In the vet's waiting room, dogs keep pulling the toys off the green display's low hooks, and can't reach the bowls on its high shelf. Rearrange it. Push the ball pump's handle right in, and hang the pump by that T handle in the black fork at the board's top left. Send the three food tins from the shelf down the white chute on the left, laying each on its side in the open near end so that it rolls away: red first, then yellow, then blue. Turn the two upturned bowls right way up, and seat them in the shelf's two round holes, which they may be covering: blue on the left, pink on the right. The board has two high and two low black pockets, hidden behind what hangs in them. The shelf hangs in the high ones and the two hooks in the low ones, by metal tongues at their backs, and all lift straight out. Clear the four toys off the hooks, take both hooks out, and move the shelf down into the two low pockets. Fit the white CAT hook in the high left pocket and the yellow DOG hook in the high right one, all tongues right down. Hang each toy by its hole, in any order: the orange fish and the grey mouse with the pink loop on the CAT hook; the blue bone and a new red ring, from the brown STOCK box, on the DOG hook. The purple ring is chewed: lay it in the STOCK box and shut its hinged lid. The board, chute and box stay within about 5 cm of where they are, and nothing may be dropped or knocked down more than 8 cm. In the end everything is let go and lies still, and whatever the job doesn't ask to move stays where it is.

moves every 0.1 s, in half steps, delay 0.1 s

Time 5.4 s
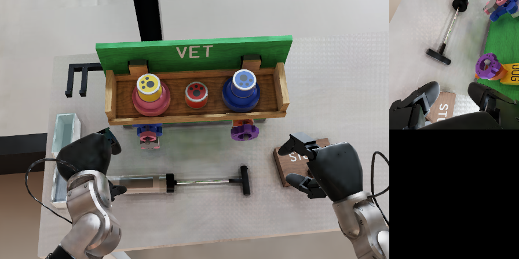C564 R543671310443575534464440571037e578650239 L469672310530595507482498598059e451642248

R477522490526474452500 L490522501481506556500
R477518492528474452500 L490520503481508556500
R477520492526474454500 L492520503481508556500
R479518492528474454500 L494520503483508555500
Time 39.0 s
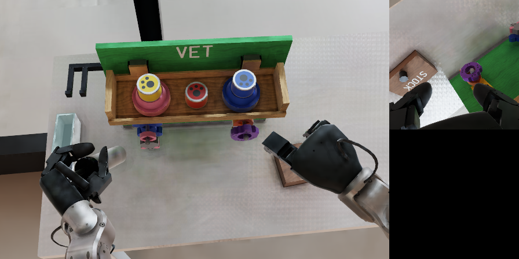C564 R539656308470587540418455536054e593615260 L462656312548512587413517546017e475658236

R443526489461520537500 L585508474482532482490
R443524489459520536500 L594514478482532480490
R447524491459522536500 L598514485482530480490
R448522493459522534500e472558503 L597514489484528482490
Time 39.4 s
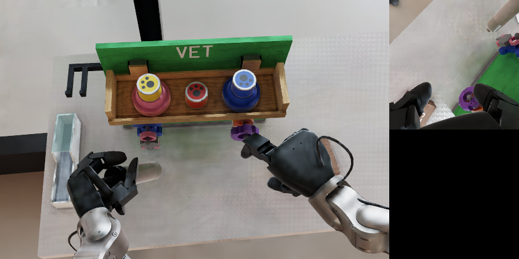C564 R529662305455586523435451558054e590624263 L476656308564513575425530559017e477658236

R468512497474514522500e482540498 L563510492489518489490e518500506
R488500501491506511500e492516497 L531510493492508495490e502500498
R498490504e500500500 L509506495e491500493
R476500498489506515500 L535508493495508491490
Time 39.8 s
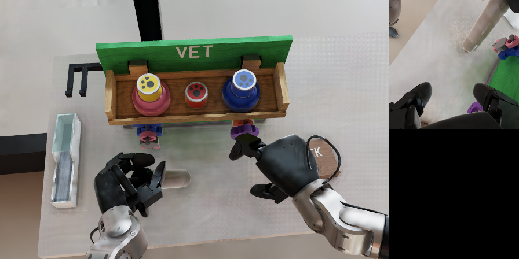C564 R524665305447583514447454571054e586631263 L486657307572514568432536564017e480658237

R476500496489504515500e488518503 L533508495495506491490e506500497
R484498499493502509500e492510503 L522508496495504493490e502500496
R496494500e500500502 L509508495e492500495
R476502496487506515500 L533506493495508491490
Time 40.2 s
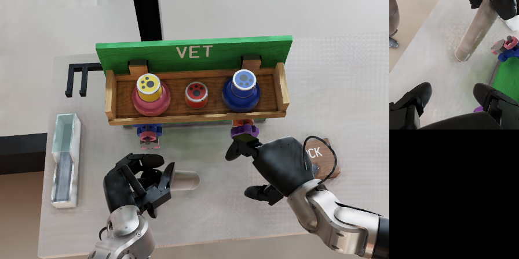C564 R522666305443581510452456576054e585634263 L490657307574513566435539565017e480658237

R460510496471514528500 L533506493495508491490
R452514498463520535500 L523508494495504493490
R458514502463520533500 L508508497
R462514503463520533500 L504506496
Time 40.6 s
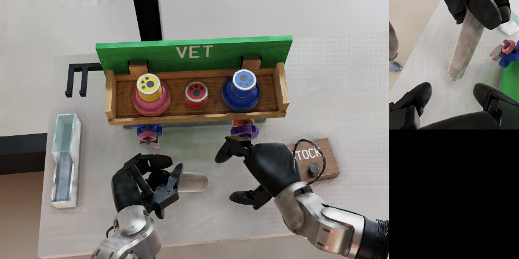C564 R516669304431573502465465587054e581639263 L493658307576512564437541566017e480658237

R465512505465520531500 L504506496
R465510505465518529500 L504506496
R478502504480510518500 L504504496
R488498501493504509500 L504504496e492500497
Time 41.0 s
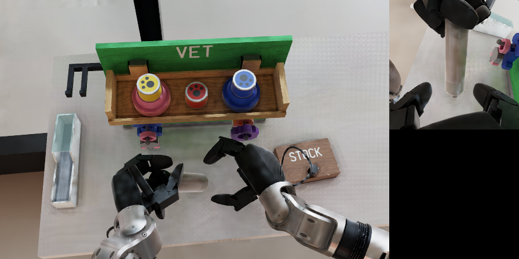C564 R510672305420560497482481596054e575644262 L493658307576513564437541566017e480658237

R494494497 L504504496e492500497
R490492497 L506504497
R488490497 L504504498
R490490497 L502506498
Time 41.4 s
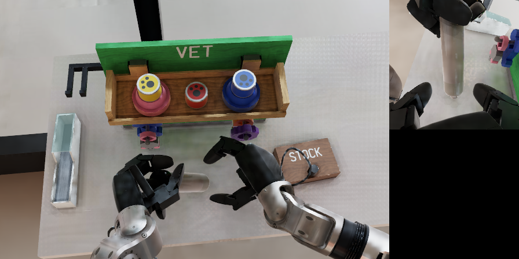C564 R511673305419558497484483597054e574645262 L493658307576512564437541566017e479658237

R490488497 L502506498
R488488495504496502500 L502506496
R490488495504496502500 L502506496
R490488495504496502500 L502506496
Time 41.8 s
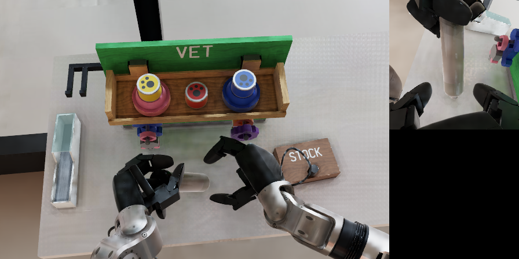C564 R511673305419558497485483597054e574645262 L494658307576512564438542566017e479658237

R488488497504496502500 L500506496
R490490497504496502500 L500506496
R490488497504496502500 L500506496
R488488497504496504500 L500506496
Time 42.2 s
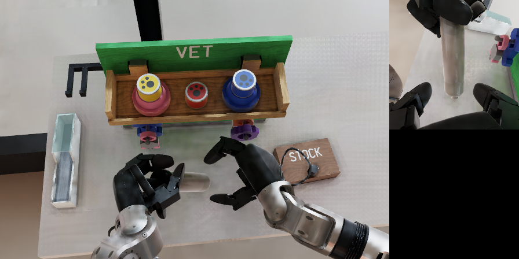C564 R511673305419559497485484597054e574645262 L494658307576512564438542566017e479658237

R488488497504496504500 L502506496
R488488497504496502500 L502506496
R488488495504496502500 L500506498
R488488497504496502500 L500506498
R488488497504494504500 L500504498
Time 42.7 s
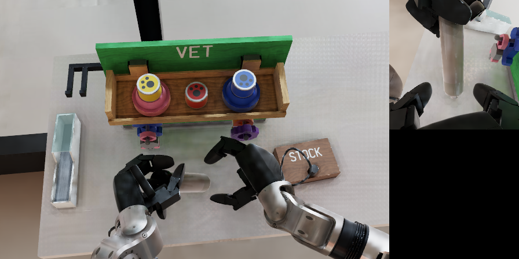C564 R511673305419559497485484598054e574645262 L494658307576512564438542566017e479658237

R488488497504494504500 L500504498
R488488497504494504500 L500504498
R490488497504496502500 L502504498
R490488497506496503500 L500504498
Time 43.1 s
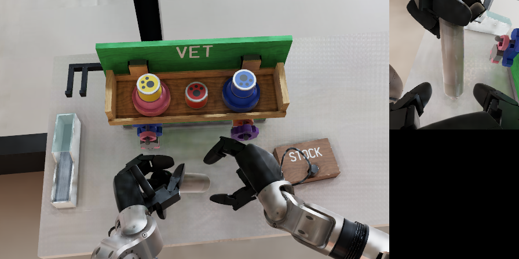C564 R511673305419558496484484597054e574645262 L494658307576512564438542566017e479658237

R490488497506496503500 L500504498
R490488497506496503500 L500504498
R478496498504496502500 L500504498
R468504497504494500500 L502504498
R470508499504496498500 L500504498
R476508500504496498500
R478506498
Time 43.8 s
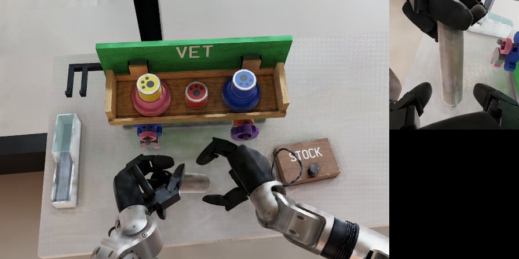C564 R507674305419558496484484597054e571646263 L494658307576512564438542566017e479658237

R478506498504496500500
R482502498504496500500
R482500498504496500500
R480500498504496500500
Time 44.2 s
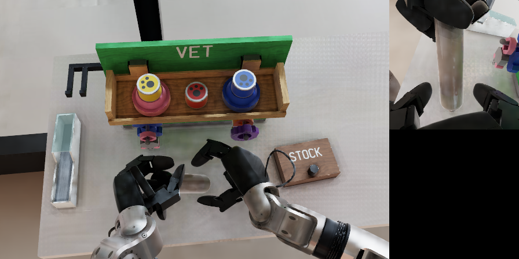C564 R505676305419558496483484597054e569647263 L494658306576512564438543566017e479658237

R476502496
R482500496
R488498497504496500460
R490494497504496500460
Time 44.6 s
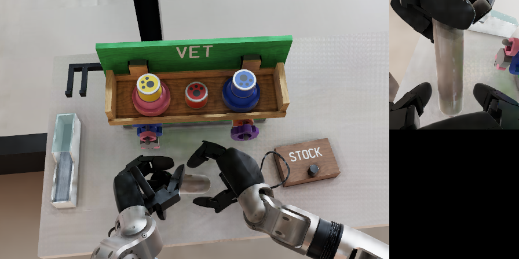C564 R503678305419559496483484597051e567647263 L494658306576512564438543566017e479658237

R490492497504496500469
R492490499506498501484 L504502498
R492490499506498501484 L504502498
R492490501506498501484
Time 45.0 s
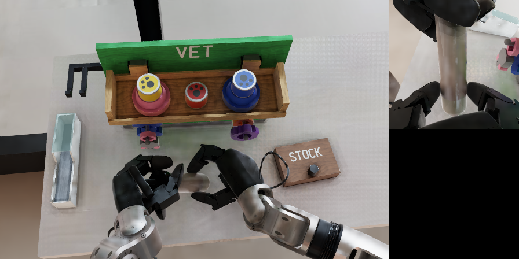C564 R503678305419559495483485597034e567648263 L493658307576512564437542565017e479658237

R492490501506498501490
R492490499506498503490
R492490501506498503490
R492490501506498503490
R492490501506496501490
R492490501506496501490
R492490501506498501490
R492490501506498503490
R492490501506498503490
R492488501506498503490
R492488501506498501490
R492488501506498501490
R492490501506498501490
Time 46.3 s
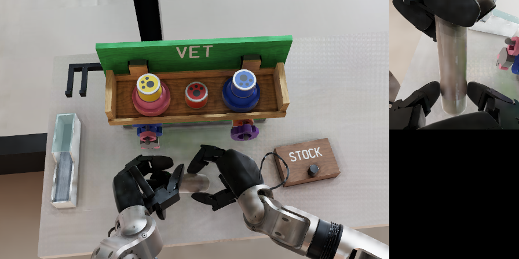C564 R503678305419559495483485597034e567648263 L493658306576512564437542565017e479658237

R490488501506496503490
R490488501506496503490
R490488501506496503490
R492488501506498503490
R492488501506498503490
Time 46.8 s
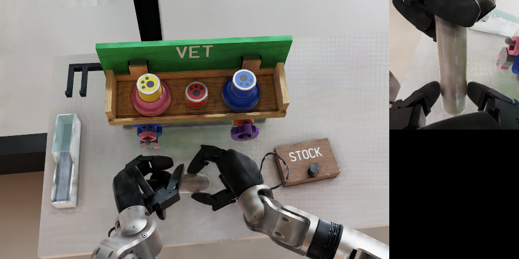C564 R503678305419559495483485597034e567648263 L493658306576512564437542565017e479658237

R492488501506498503490
R492490501506498501490
R492490501506498503490
R492490501506498503490
R492488501506498503490
R492490501506498503490
R492490501506498503490
R492488501506498503490 L500500500500500500535
R492490501 L500500500500500500535
R492490501 L500500500500500500528
R490490499 L492496503502496500518
R492492499 L492496503502496500512
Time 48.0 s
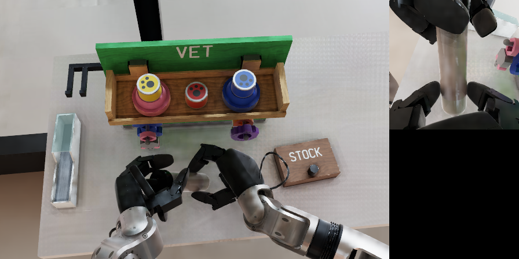C564 R503678305419559496483483597034e567648263 L494659306577513562439543566035e479658237

R492492499 L496496504502498500509
R492492497 L496496504502498500507
R492492497 L496496504502498500506
R492492497 L496496504502498500506
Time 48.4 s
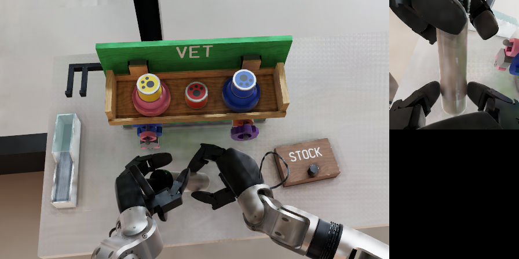C564 R503678305419559496483483597034e567647263 L494659306577512562439543566041e478658235

R492492497 L496496504502496500505
R492492497 L487506493506498501517
R492494499 L480518482508500501517
R494496499 L484520482522508498514
L491514493535512495510
L494512497543516496508
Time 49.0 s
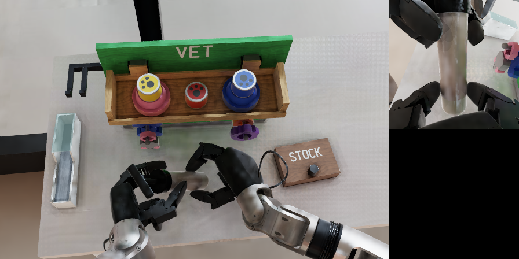C564 R502677305419558496482482597034e567647264 L492662303579507561442541571051e475658229

L496510500545516496507
L496512500545516496506
L496514498544516498505
L494516495540516498505
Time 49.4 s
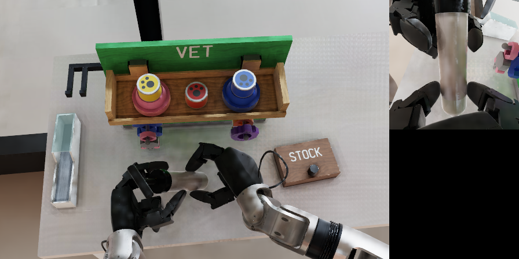C564 R502677305419558496482482597034e567647264 L492665302585488551453525584053e471657224

L495516493538514499505
L496512496528510499505
L496510498528510501505
L494512497530512499505
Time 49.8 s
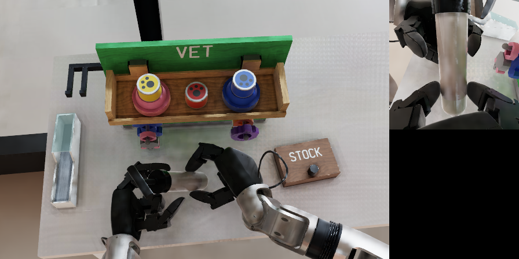C564 R502677305419558496482482597034e567647264 L492668301588476540461509592053e472657225

L494512497526510500505
L492508495514504501505
L494502497506500503505
L496498500504498502505
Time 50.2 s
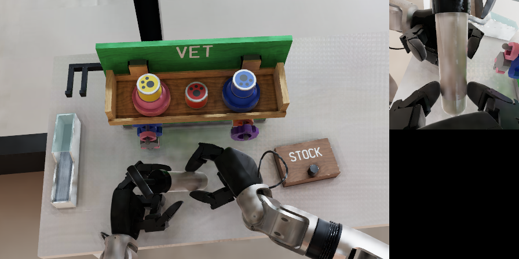C564 R502677305419558496482482597034e567647264 L492670301590470532466498594053e473658229

L496500500502498502505
L496498500502498502505
L498498502502500502505
L498498502502500502505
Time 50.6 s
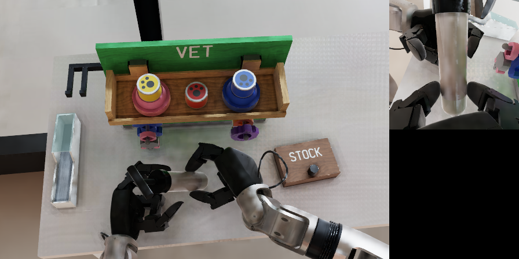C564 R502677305419558496482482597034e567647264 L492669301590470532466497594054e473658229

hold
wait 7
L504498502502496500500
L507494507502494500500
L511492507502494500500
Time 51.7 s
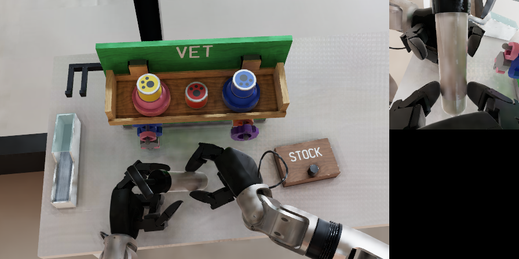C564 R502677305419558496482482597034e567647264 L492669301590471533465496593054e474658229

L515492507
L514496503500500498460
L508500501500500498460
L504500500500500500470
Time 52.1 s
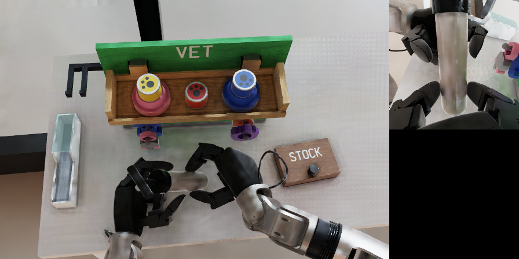C564 R502677305419558496482482597034e567647264 L494668302589470534463495593040e475658229

L502500500500500500484
L502500500500500500486
L502500500500500500486
L502498500500500500486
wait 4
R500502498498500500528
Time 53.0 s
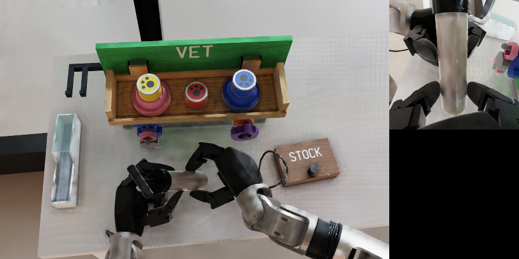C564 R502677305419559496482482597034e567647264 L494668302589470534463495593032e475658229

R500502498500500500528
R500502498500500500520
R502500500500500500514
R502502500500500498510
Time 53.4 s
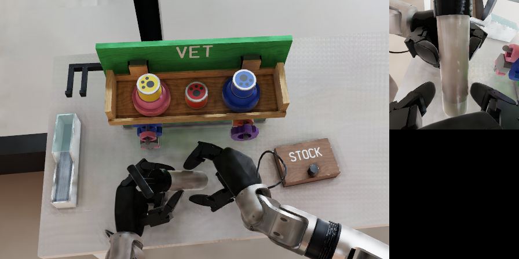C564 R502677305419558495482482597047e567647264 L494668302589471534463495593032e475658229

R502502500500500498508
R502502500500500498507
R502500502500502500506
R502500502500502500505
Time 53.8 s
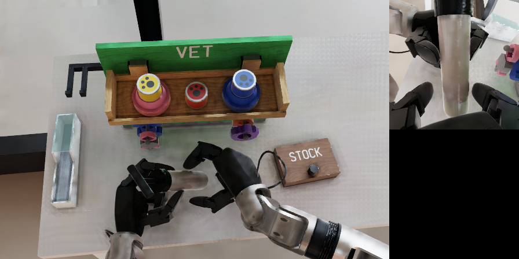C564 R501677305419558495481482597051e567647264 L494668302589470534463495593032e475658229

R528482505500502500505
R552466507500502498505
R562458506511494491507 L496480498
R554458501522488484507 L492458495
R546466502532482475506 L470452503494488503490
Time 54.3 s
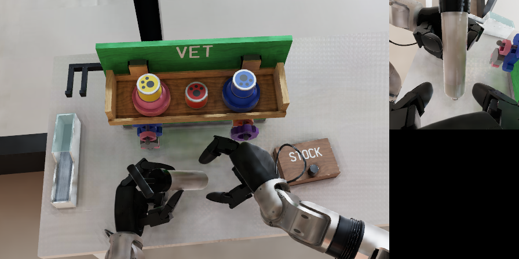C564 R510672306421562496479480596052e574643264 L494666302590471534463495593032e474658228

R538470503539478467506 L451456514485478509490
R538476503543476466505 L430472524479466514490
R542476504543476464505 L419482529476458518490
R544474504543476466505 L415490532474452518490
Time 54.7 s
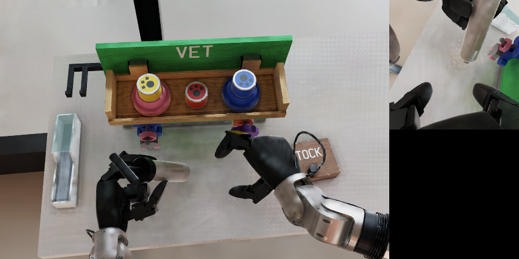C564 R518667306435576502461465585053e582636265 L485660304586481548451499587032e470656225

R544472504543474466505 L415492532474452518490
R546472504545474466505 L421492533474452518490
R548470504545474466505 L427494533474454520490
R550466507545476466505 L435496532474456518490
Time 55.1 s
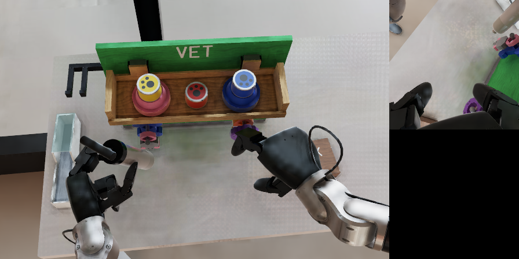C564 R526663307451586513440456567054e588627264 L472658310570499571429504570032e468656228

R551464509545476466505 L437498532474456518490
R553464511547476468505 L439498535474454520490
R557464511547476468500 L442496537472454522490
R555464511543478468500 L446498537468454523490
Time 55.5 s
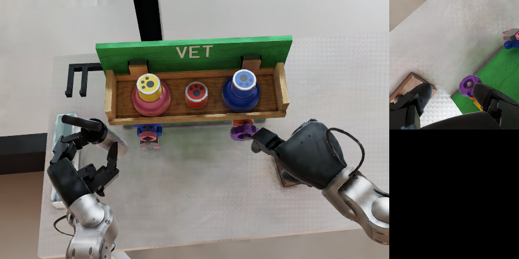C564 R536657308466589530423455545054e593618261 L463656317550516585413504550032e468656237

R553464513539480469500 L449502535466454521490
R557462513539480469500 L464506519477470514490
R565460514541480468500 L476510504487484509490
R571458516543480464500 L484506497495494506490
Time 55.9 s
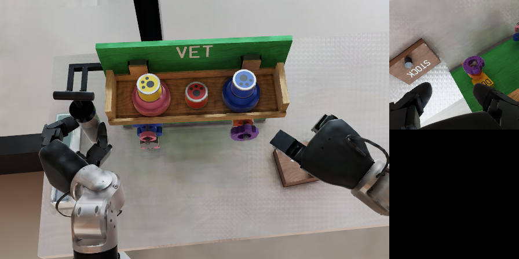C564 R547651309479584550409465521054e595609256 L457656323529533590405502530032e470654249

R573454517545480464500 L490500499
R577452519546480462500 L492498499
R578448521546480462500 L492498499
R576448523542482462500 L492498499
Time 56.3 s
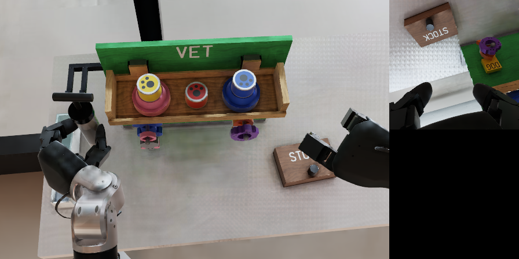C564 R557644311487575565402480502054e596602252 L457657323528534590404502529032e470654249

R576450521540484461500 L492498499
R553464515526492474500 L492498499
R531478511515498487500 L494498501
R513486507506502499500 L494498501
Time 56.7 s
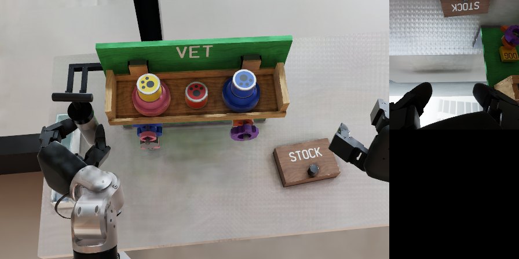C564 R566639313492563577400500490054e596599249 L457657323528534590404501529032e470654249

R513488509506504501500 L494498499
R513488507506504501500 L494496499
R513488507504504500500 L494496501
R511490507504504498500 L494496501
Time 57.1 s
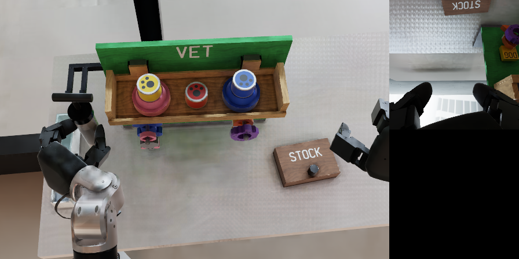C564 R566638313492563578401500490054e596599249 L457657323528534590404501529032e470654249

R513490507504506498500 L494496499
R513488507504506498500 L494496501
R511488507504504500500 L494496501
R511488507504504500500 L494496501
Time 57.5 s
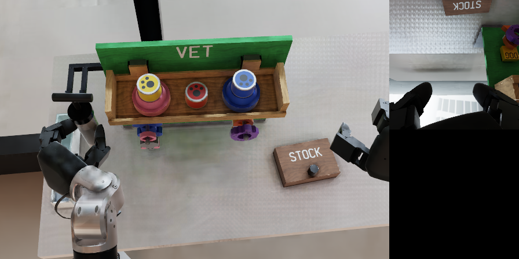C564 R567639313493563577400500490054e596599249 L457657323528534590404501529032e470654249

R511488507504504500500 L494496501
R511488507504504500500 L494496501
R511488507504504500500 L496498500
R511488507504504500500
R511488507506504501500
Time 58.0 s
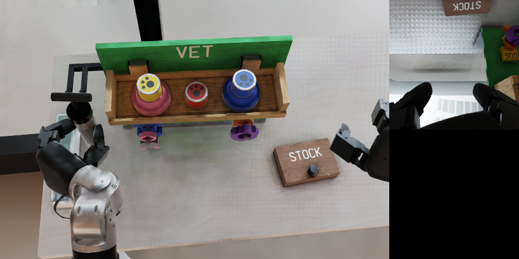C564 R566639313492563577401500490054e596598249 L456656323527534590404500529032e470654249

R511488509506504501500
R509490507
R510492505
R508492505
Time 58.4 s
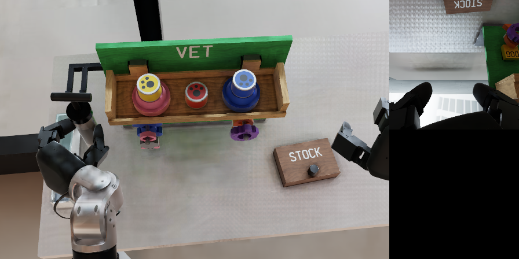C564 R567638313493562578400501490054e596598249 L456656323527534590404500529032e470654249

R508492505
R508494505
R508494505
R508494505
R508494505
R508494505 L497500506498498500490
R506494503 L497502512496496500490
R506496503 L497504516494494499490
R506496503 L499508514494494499490
R506496503 L501508514
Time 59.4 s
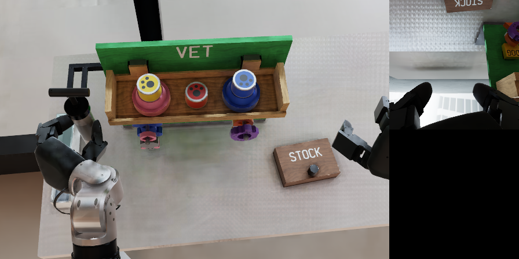C564 R567638314493562578400501491054e596598249 L455656325524535590403500526032e470653251

R506496503 L503506516
R506496503 L502502518
R506496503 L503502516
R506496503 L503502516
